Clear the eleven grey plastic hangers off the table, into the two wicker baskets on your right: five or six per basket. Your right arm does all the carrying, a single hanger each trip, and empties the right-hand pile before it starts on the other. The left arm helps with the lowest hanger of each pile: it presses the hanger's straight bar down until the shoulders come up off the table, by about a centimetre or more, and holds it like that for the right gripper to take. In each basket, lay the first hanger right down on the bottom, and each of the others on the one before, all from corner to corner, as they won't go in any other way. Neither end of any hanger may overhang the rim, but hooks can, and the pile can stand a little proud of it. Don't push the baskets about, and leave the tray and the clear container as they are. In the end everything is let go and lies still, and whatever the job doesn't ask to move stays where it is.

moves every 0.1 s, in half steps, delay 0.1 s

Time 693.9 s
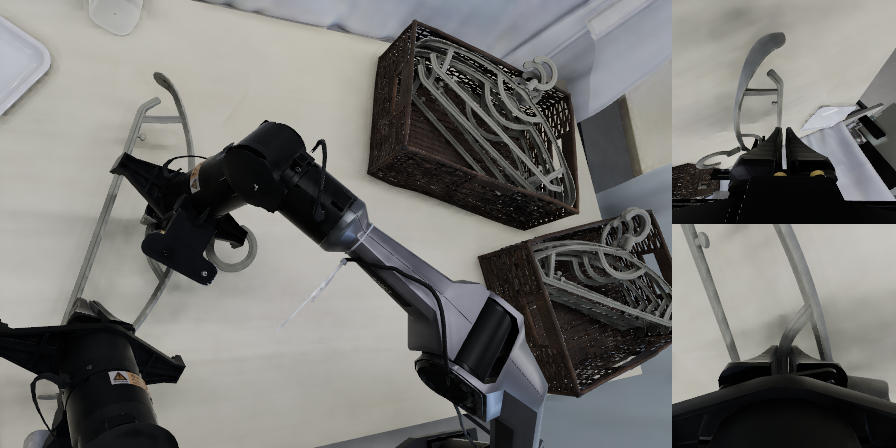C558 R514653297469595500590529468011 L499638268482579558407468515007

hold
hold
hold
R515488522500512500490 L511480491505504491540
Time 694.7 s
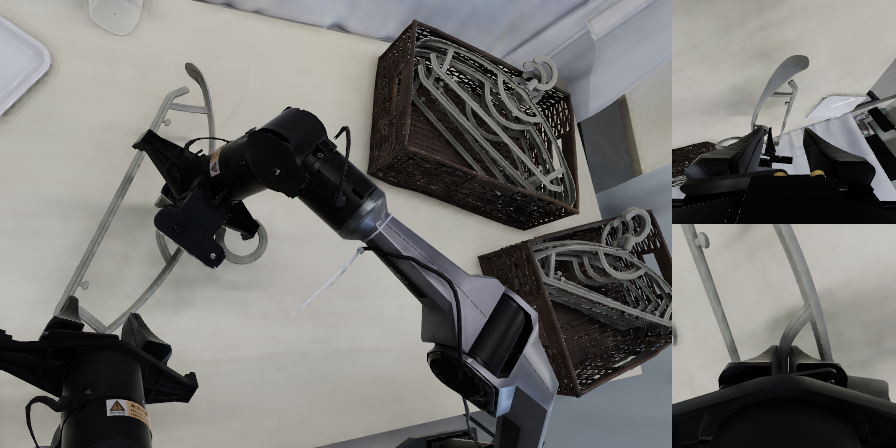C558 R519648304467594504582531452011 L504629265497575567405477521062

R622436615500578503490 L525420418510526439529
R629438608502580504490 L513438420503526440513
R631438599500582506490 L503452425497526444500
R635442589499582507490 L497470444493522456500
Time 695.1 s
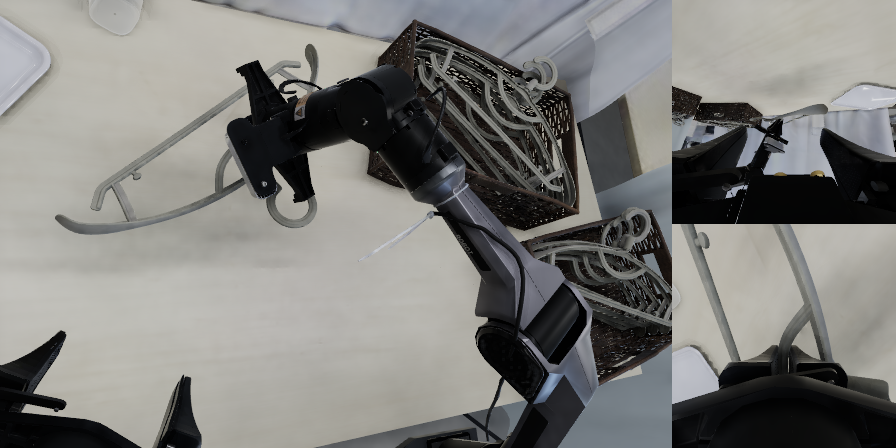C558 R538637323470593518552533421010 L508613253533562571407509536099

R638442583499582510490 L496484456493518466500
R640450569498582511490 L499498475492510482500
R640456559496582513490 L502506486494506492500
R639460549496582513490 L504510493
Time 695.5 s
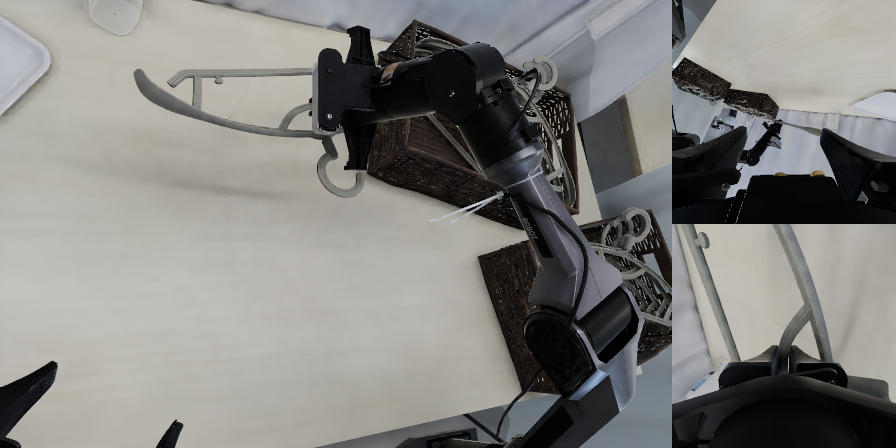C558 R560627336476592530508533406010 L507609246550556566414526544099

R637464542495582514490 L504510496
R636466534495582517490 L501508499
R636470528495580517490 L501508499
R634474518495580520490 L501508499
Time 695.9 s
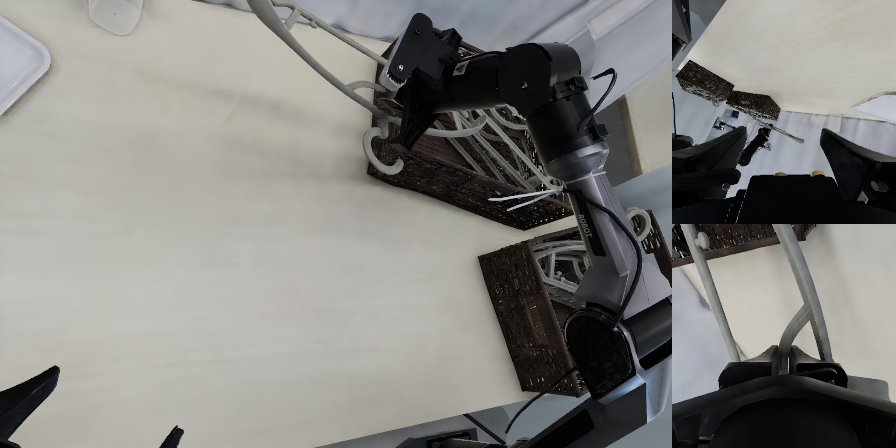C558 R583621343483591537461529412010 L508609246551557564415527545099

R630476514495580520490 L501506499
R625480508496580523490
R621484504494578524490 L506500497
R617488498493578526490 L506500497
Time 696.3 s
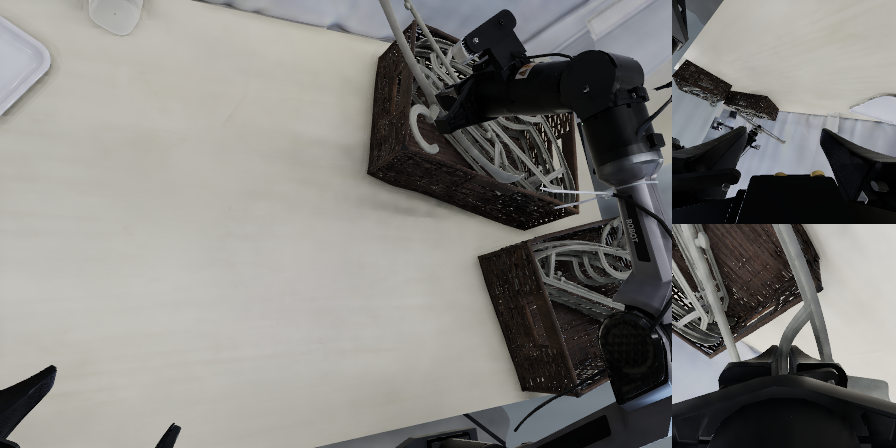C558 R604617345490591540423519439010 L507610246550557565414527543099

R613490497494578527490 L504500498
R610494491496578529490
R610494486496578529490
R614494484496578529490
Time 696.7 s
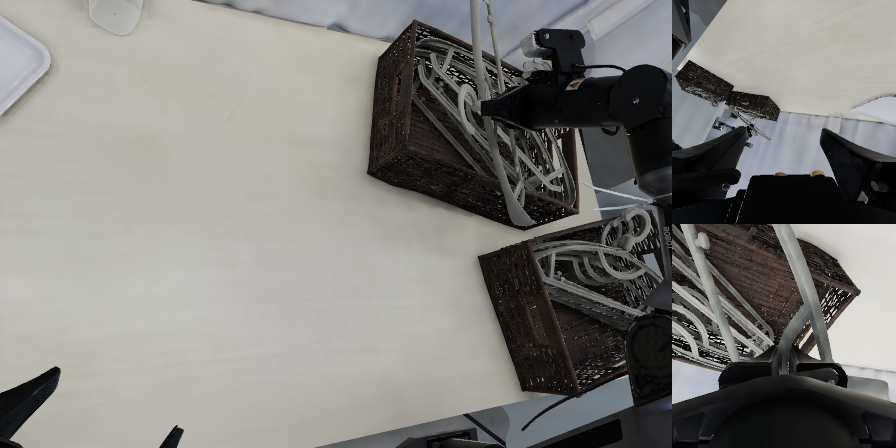C558 R623615344495591541402504479010 L508610246552557564415527544099

R617492484500578527490
R621492479500578527490 L497500503
R622494475500580524490 L494500503
R624492469501580523490 L496500502
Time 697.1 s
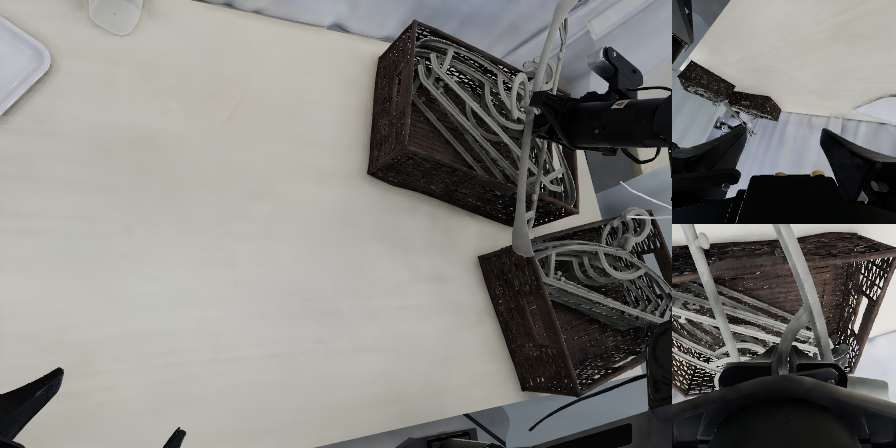C558 R643613341501591542404489525010 L508610245552557564415528545099

R624492461503580521490
R625494454503580521490
R626494449504580520490
R624494442505580518490
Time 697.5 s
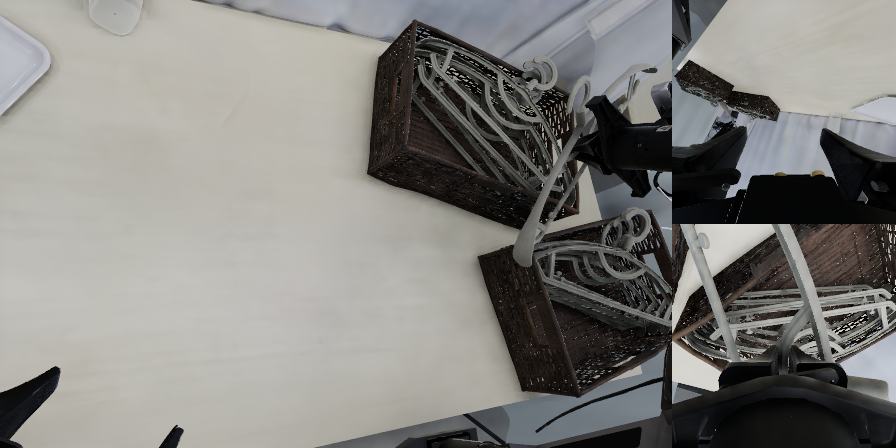C558 R664612335508591541428477565010 L508610246551557564414527544099

R624494437507580517490
R625496430508580515490 L504500498
R626496425508580512490 L504500498
R627500418508580510490 L504498498
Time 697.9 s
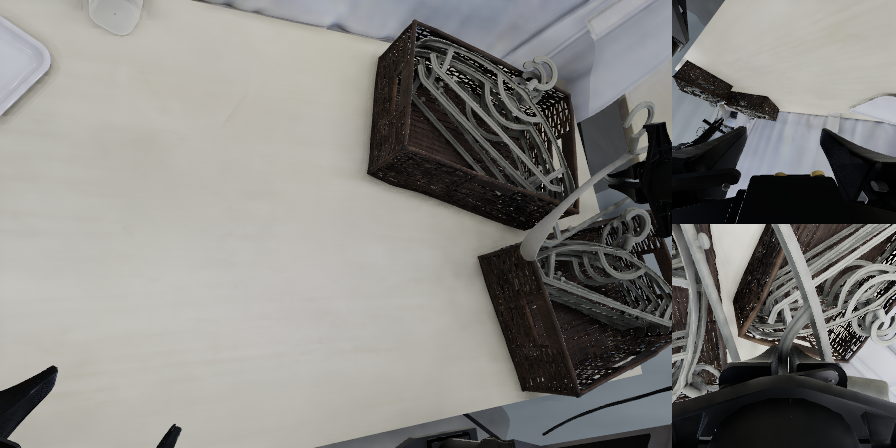C558 R683611325517591539468468589010 L507610246551557565414526544099

R628502411506582508490
R624508404504576504490
R619514400501572501490
R596518414497554497490
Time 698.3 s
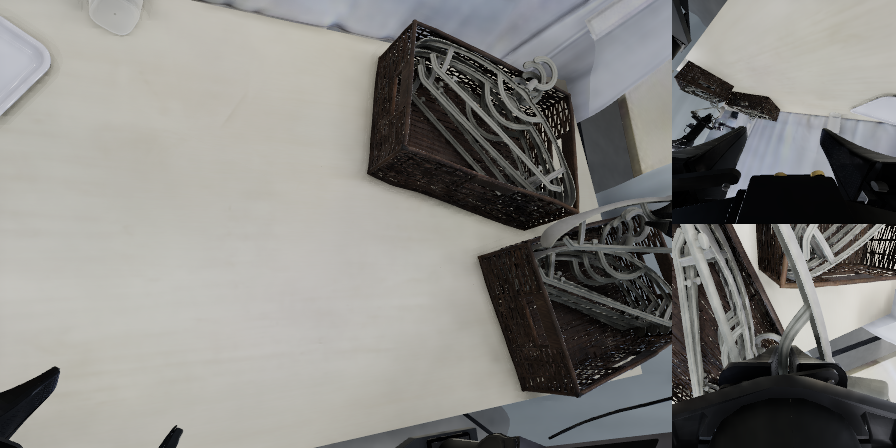C558 R703612310528591532513464592010 L508610246551557564414527544099

R576518431496540496490
R543514461496522496490
R523510483496508496490
R511508494496502496490
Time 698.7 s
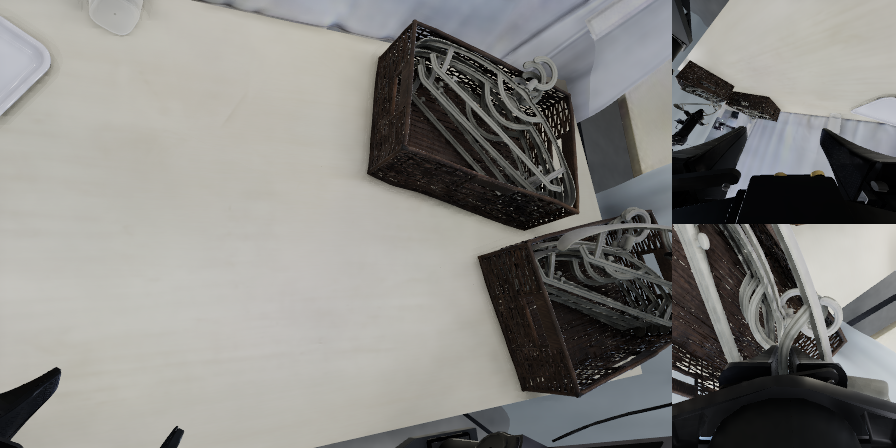C558 R714613300534591525533464587010 L508610245552557564415527544099

R508506497
R508506497
R508504497
R507504498
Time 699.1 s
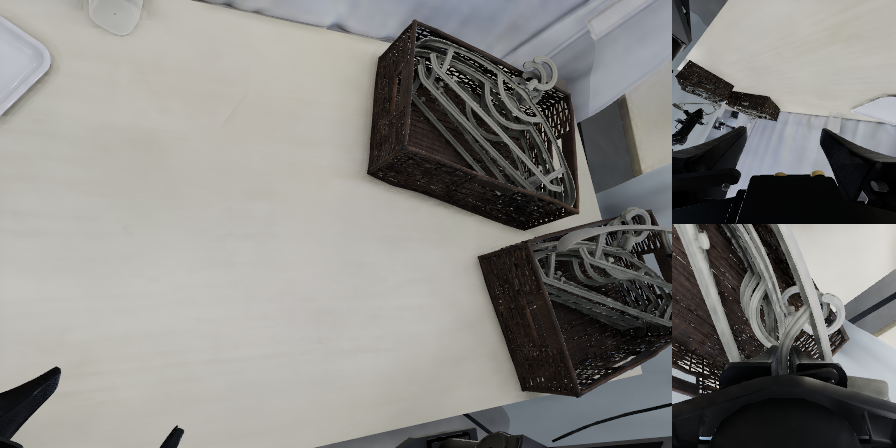C558 R714614299535591524534464587010 L508610246551557564415527544099

R504504501
R501504501
hold
hold
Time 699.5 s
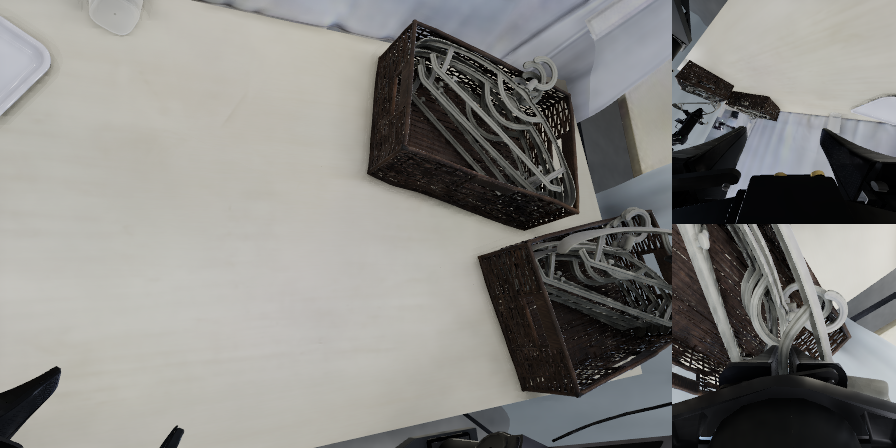C558 R715614299536591523533465587010 L508610246551557564415527544099

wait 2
R500510503503498500490
R502520504507496498490
R495544506504498501490
R485556508500498506490
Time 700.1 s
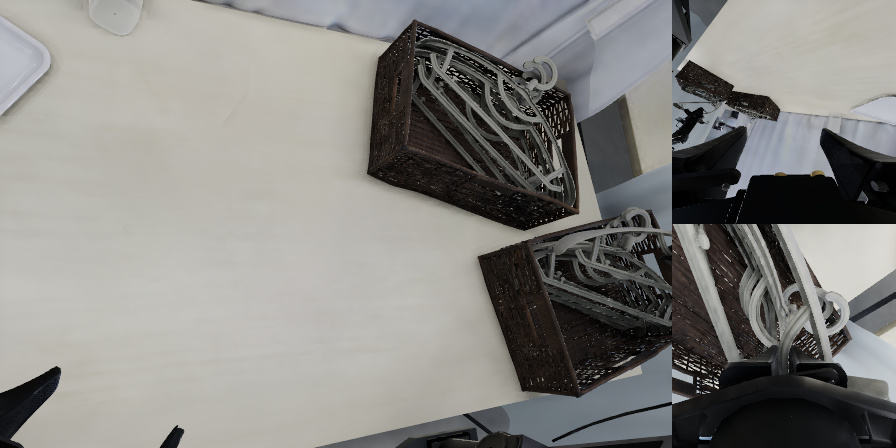C558 R715617300536590524532464587010 L508610246551557564415527544099

R489560506497500516490
R495564506493502526490
R500566506490504534490
R503560500488504537490
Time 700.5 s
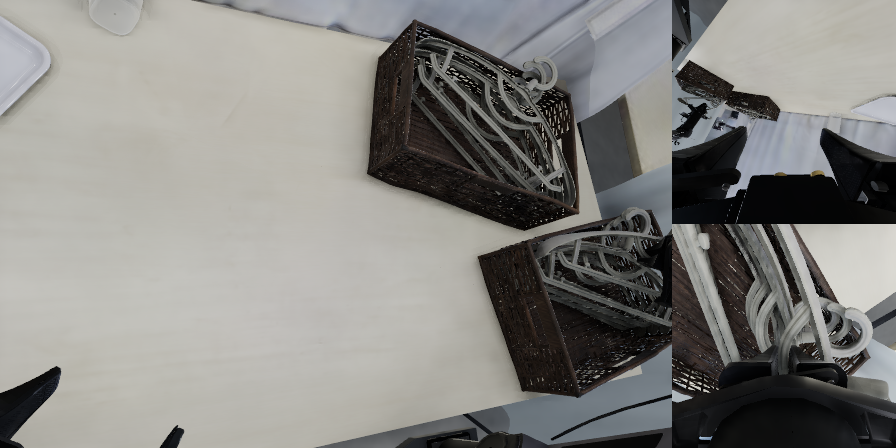C558 R715627301529593521535469588010 L508610246551557564415527544099

R504548496487504526490
R501538496488504513490
R499520499493504505490
R497506497
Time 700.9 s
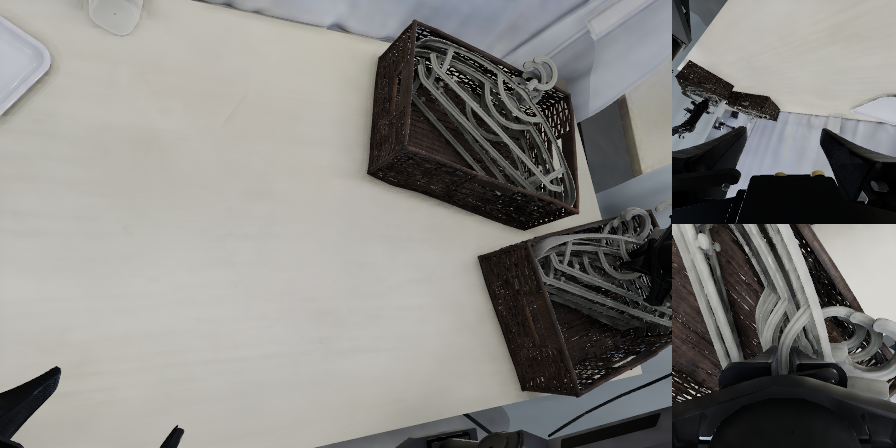C558 R716636301518597514540480589010 L508610246551557564415527544099

R497498497499502501517
R496496499499500501517
R496496499500500503512
R494498497
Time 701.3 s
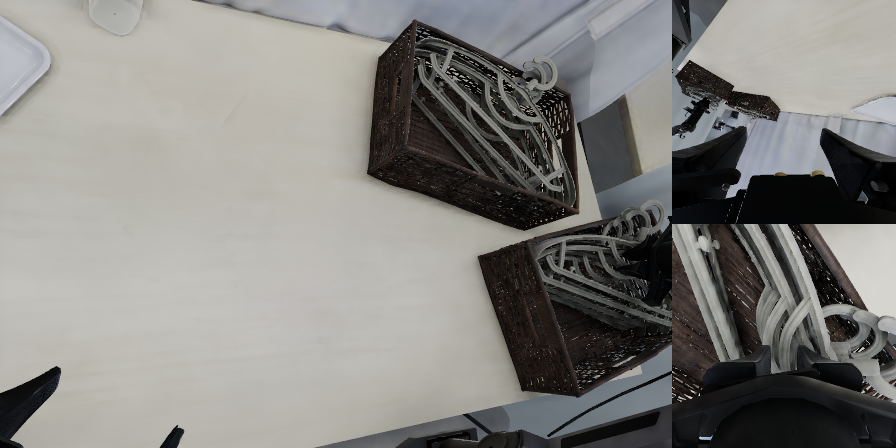C558 R717636301519597513541480589025 L508610246551557564415527544099

R494500497
R494500497
R496500499
hold
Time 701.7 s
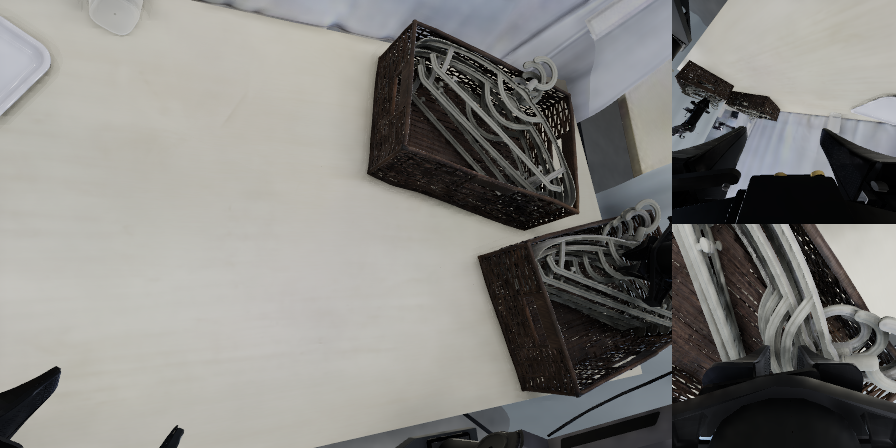C558 R716636300518598513541481589026 L508610246551557564415527544099

hold
hold
hold
hold
